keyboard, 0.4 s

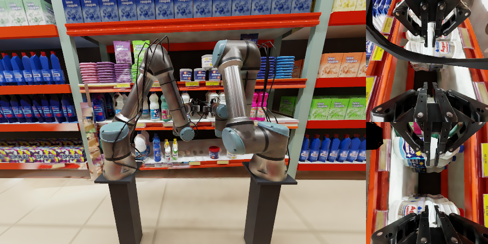R 214 143 1025, -3 4 100, 0 -100 4, 16. L 92 141 1041, 44 4 90, -1 100 -4, 15. Camera 277, -1 25 97, 100 2 0

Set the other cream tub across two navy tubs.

R> d10 f21 i1 e1 x1 L> d10 f22 i1
